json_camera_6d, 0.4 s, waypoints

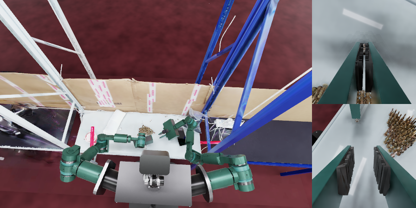R 40 269 1462, -68 51 53, -30 -85 43, 24. L -102 357 1486, 0 46 89, -95 26 -14, 3. Camera 1517, 1 -46 -89
{"right": {"position": [0.040, 0.269, 1.462], "rotation": [-0.673, -0.132, -0.728, -0.301, -0.850, 0.432], "gripper": 0.024}, "left": {"position": [-0.102, 0.357, 1.486], "rotation": [0.300, 0.847, -0.439, -0.954, 0.265, -0.141], "gripper": 0.003}}

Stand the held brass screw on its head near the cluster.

{"right": {"position": [0.040, 0.269, 1.462], "rotation": [-0.673, -0.133, -0.727, -0.300, -0.850, 0.433], "gripper": 0.023}, "left": {"position": [-0.102, 0.358, 1.490], "rotation": [0.297, 0.848, -0.440, -0.955, 0.265, -0.134], "gripper": 0.001}}
